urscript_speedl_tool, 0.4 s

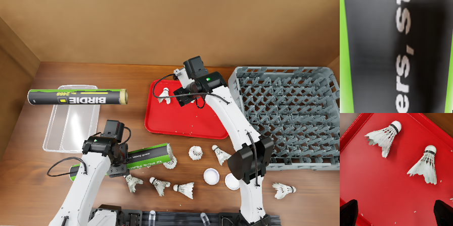R 72 717 408, -23 91 35, 83 0 56, 73. L -170 768 130, 5 100 -1, -16 2 99, 67. Camera 891, 1 91 41, 100 -1 0

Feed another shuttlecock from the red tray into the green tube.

speedl(in_tool([0.036, 0.063, 0.069, -0.18, 0.09, 0.48]), a=5) # right
rq_move(54) # right
speedl(in_tool([0.000, 0.000, 0.000, 0.00, 0.00, 0.00]), a=5) # left
rq_move(184) # left
